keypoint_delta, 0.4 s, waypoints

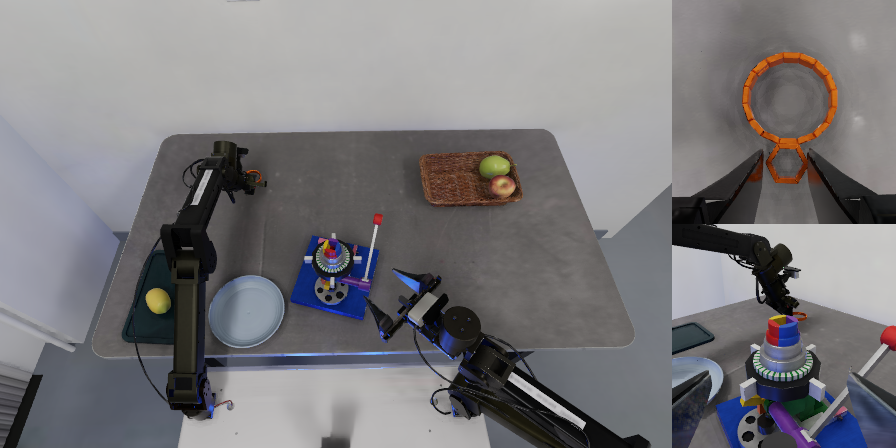R 78 746 315, -70 12 70, 71 1 71, 83. L -304 935 732, 8 88 47, 99 0 -17, 26. Camera 986, -2 85 53, 100 3 0

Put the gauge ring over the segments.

R482511584480454429439468471 L612414432498502496507503495
